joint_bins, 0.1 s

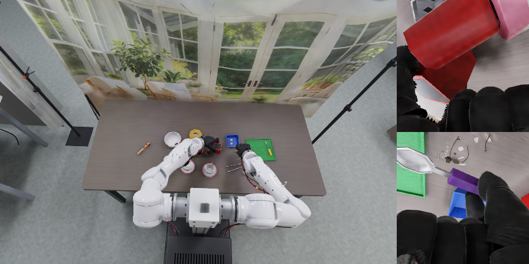R joints -87 -38 57 -104 -47 18 22, 447 -246 74, 8 47 -88, -97 26 5, 6, tips 19 -132 190, 17 -153 185, -3 -123 118, 10 -123 107, 24 -121 99. L joints 55 -81 -35 -56 37 -7 -18, 496 -89 39, -32 -64 -70, 95 -19 -25, 51, tips -35 107 201, -30 172 200, -28 122 116, -12 121 111, 6 120 103. Camera -155 36 1408, 49 -1 -87, 2 -100 2

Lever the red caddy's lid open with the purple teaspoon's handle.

135 123 124 130 125 128 133 0 128 128 128 128 128 128 128 128 128 128 128 128 128 128 128 128 128 128 128 128 128 128 18 128 128 128 128 128 128 128 128 128 128 128 128 128 128 128
